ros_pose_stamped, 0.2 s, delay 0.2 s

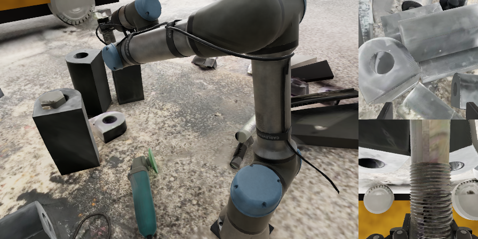R 778 -458 416, 90 6 -42, -7 100 0, 43. L 368 455 415, 44 0 -90, 2 -100 1, 88. Camera -113 -16 713, 57 -54 -63, -69 -72 0
right_pose: {position: {x: 0.7782, y: -0.4577, z: 0.4156}, orientation: {x: -0.028, y: 0.843, z: 0.020, w: 0.537}}
right_gripper: {position: 0.0425}
left_pose: {position: {x: 0.3685, y: 0.4549, z: 0.4149}, orientation: {x: 0.974, y: 0.011, z: 0.226, w: 0.003}}
left_gripper: {position: 0.0876}

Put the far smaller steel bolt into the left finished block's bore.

right_pose: {position: {x: 0.8000, y: -0.4448, z: 0.4278}, orientation: {x: -0.066, y: 0.823, z: 0.047, w: 0.562}}
right_gripper: {position: 0.0028}
